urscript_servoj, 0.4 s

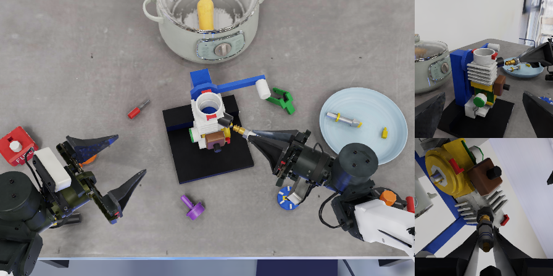R joints 16 88 23 64 -43 -151, 320 -91 172, 51 86 -4, -73 46 51, 13. L joints -10 48 22 18 42 6, 265 138 221, 60 -79 -12, -79 -61 2, 79. Camera 2 6 878, 41 -1 -91, -2 -100 0
servoj([0.2838, 1.5304, 0.4084, 1.1209, -0.7583, -2.6352]) # right
rq_move(218) # right
servoj([-0.1747, 0.8427, 0.3889, 0.3139, 0.7304, 0.0989]) # left
rq_move(26) # left

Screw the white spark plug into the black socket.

servoj([0.2839, 1.5304, 0.4097, 1.1322, -0.7508, -2.6364]) # right
rq_move(255) # right
rq_move(23) # left
